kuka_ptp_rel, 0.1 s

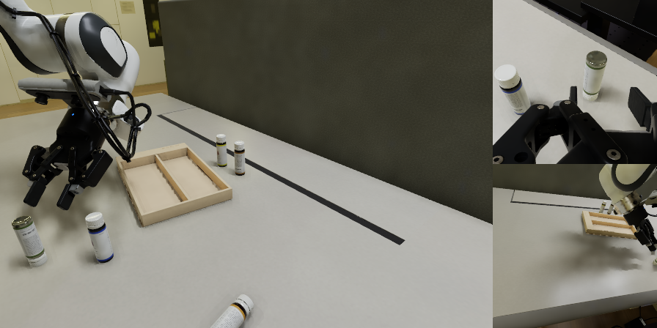R joints -9 46 25 -106 -35 89 -4, 398 -6 76, -64 -54 -54, -64 77 0, 55. Camera 385 -513 334, 57 69 -44, 77 -64 -1

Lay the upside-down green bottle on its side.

PTP_REL {A1 -0.30, A2 -0.09, A3 -0.15, A4 -0.78, A5 -0.25, A6 0.69, A7 0.11}
GRIP(56.1)
